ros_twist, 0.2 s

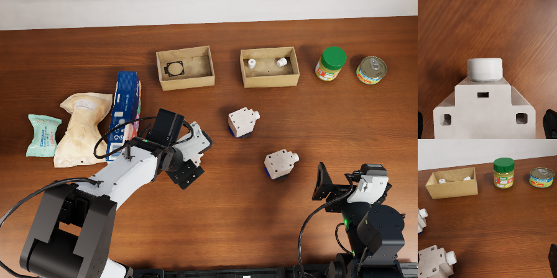R 225 -255 167, 95 -2 -32, -5 -99 -9, 97. L 294 96 41, 21 -29 -93, -81 -59 0, 88. Camera 19 37 900, 36 0 -93, -3 -100 -1

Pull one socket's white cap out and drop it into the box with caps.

right_twist: {linear: {x: 0.000, y: 0.000, z: 0.000}, angular: {x: 0.00, y: 0.00, z: 0.00}}
right_gripper: {position: 0.097}
left_twist: {linear: {x: -0.002, y: -0.004, z: -0.002}, angular: {x: 0.00, y: 0.00, z: 0.00}}
left_gripper: {position: 0.088}
